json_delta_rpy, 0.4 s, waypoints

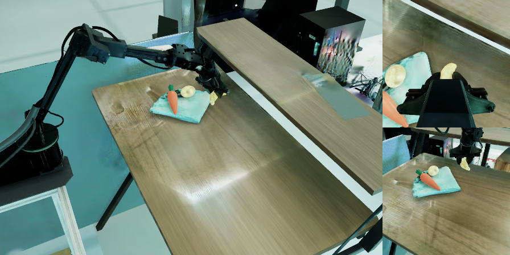R 492 10 77, 47 25 -85, 51 -86 2, 21. Camera 60 -797 692, 31 71 -63, 92 -40 0

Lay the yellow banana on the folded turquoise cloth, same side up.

{"arm": {"position": {"x": -26.5, "y": 14.7, "z": 4.6}, "rotation": {"roll": -0.1, "pitch": -0.2, "yaw": 25.1}, "grip": 0.00}}
